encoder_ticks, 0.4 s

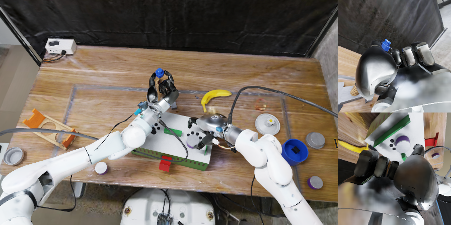R joints -55 -46 -9 -132 -29 -8 47, 453 -87 183, -8 33 -94, -97 -25 0, 71, tips -36 -121 242, -34 -206 243, -7 -144 142, 13 -146 137, 32 -150 128. L joints 9 45 80 -102 153 -3 -25, 689 58 247, 92 28 29, 30 -96 -2, 29, tips -33 150 231, -35 190 233, -12 153 144, 5 159 133, 24 162 123. Camera 111 -8 1038, 46 2 -89, 5 -100 0
1417,1519,1950,544,1717,1960,2584,71,-36,-121,242,-34,-206,243,-7,-144,142,13,-146,137,32,-150,128,2155,2563,2955,883,3784,2019,1760,29,-33,150,231,-35,190,233,-12,153,144,5,159,133,24,162,123

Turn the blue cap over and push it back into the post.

1417,1519,1950,544,1717,1960,2584,74,-36,-121,242,-34,-205,243,-7,-144,142,13,-146,137,32,-150,128,2169,2546,2964,925,3797,2050,1758,0,-33,150,231,-35,190,233,-12,153,144,5,159,133,24,162,123
